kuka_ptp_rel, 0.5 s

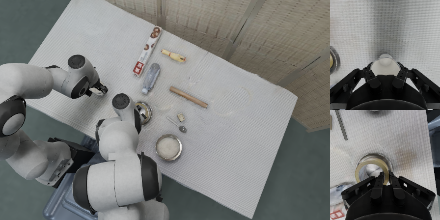R joints 22 9 12 -153 -6 161 104, 342 -11 54, 0 0 -100, -94 33 0, 12. L joints -16 7 13 -155 -5 162 138, 403 232 53, -1 0 -100, 4 100 0, 70. Camera 199 -273 1271, 21 11 -97, 46 -89 0

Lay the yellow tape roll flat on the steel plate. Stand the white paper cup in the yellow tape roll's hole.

R: PTP_REL {A1 0.09, A2 0.15, A3 -0.13, A4 -0.04, A5 -0.09, A6 0.18, A7 0.05}
R: GRIP(0.1)
L: GRIP(70.0)
